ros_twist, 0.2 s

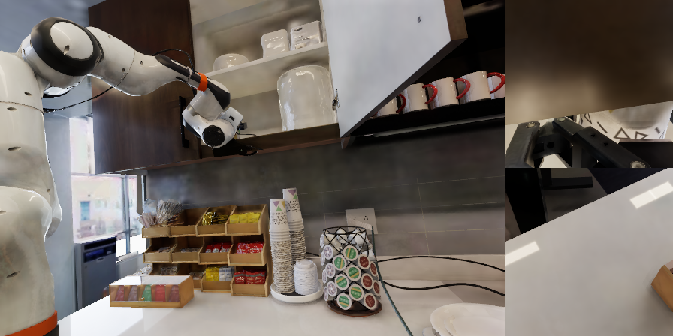R 705 193 743, 76 57 33, -60 80 1, 87. Camera -14 -610 449, 71 69 9, 70 -71 -10

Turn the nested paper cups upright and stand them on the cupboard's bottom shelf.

twist: {linear: {x: 0.001, y: -0.002, z: 0.001}, angular: {x: 0.00, y: 0.00, z: 0.00}}
gripper: {position: 0.087}
